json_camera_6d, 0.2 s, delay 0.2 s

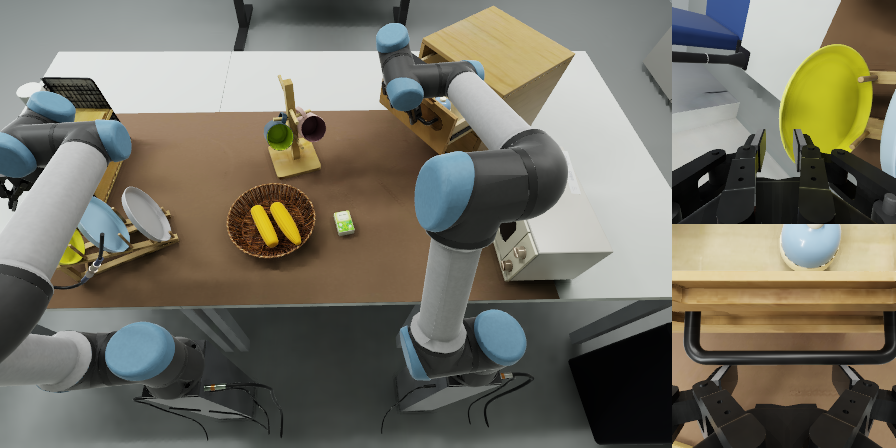R 204 -336 1110, 26 33 91, 59 69 -42, 83. L -737 -47 864, -60 65 47, 65 6 76, 26. Camera 1022, 1 -52 -85
{"right": {"position": [0.204, -0.336, 1.110], "rotation": [0.765, -0.644, 0.015, 0.590, 0.691, -0.418], "gripper": 0.083}, "left": {"position": [-0.737, -0.047, 0.864], "rotation": [-0.461, -0.760, 0.458, 0.651, 0.061, 0.757], "gripper": 0.026}}

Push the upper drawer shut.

{"right": {"position": [0.232, -0.355, 1.123], "rotation": [0.763, -0.646, 0.014, 0.592, 0.690, -0.417], "gripper": 0.083}, "left": {"position": [-0.737, -0.047, 0.864], "rotation": [-0.462, -0.760, 0.458, 0.651, 0.060, 0.757], "gripper": 0.026}}
